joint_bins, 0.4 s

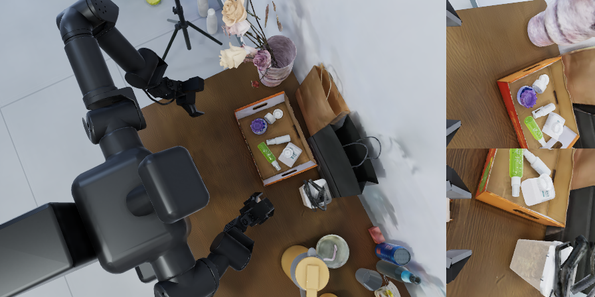R joints 29 -22 17 -128 -25 46 -22, 312 -147 89, 68 13 -73, 20 -98 1, 65. L joints 23 99 -44 -130 67 -9 25, 270 307 156, 59 -27 -76, -42 -91 0, 106. Camera 183 -98 1488, 5 15 -99, 90 -43 -2

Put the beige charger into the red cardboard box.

127 131 132 132 128 134 124 152 129 134 121 133 128 116 123 255
